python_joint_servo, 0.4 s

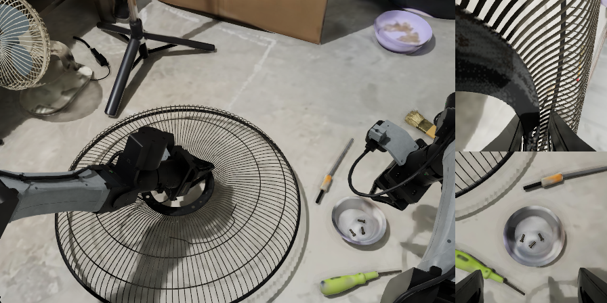R joints -6 126 138 -93 -21 -68, 442 -296 208, 17 34 -93, 89 -45 0, 69. L joints -26 107 59 15 13 -84, 437 54 100, 64 -56 -53, 42 -32 85, 19. Camera -26 -137 879, 55 17 -82, 29 -96 0
right.servo_j([-0.102, 2.203, 2.410, -1.627, -0.361, -1.180])
right.gripper.move(0.069)
left.servo_j([-0.452, 1.861, 1.027, 0.263, 0.230, -1.462])
left.gripper.move(0.019)

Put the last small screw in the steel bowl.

right.servo_j([-0.110, 2.163, 2.417, -1.676, -0.358, -1.180])
right.gripper.move(0.070)
left.servo_j([-0.455, 1.882, 1.018, 0.303, 0.205, -1.443])
left.gripper.move(0.000)
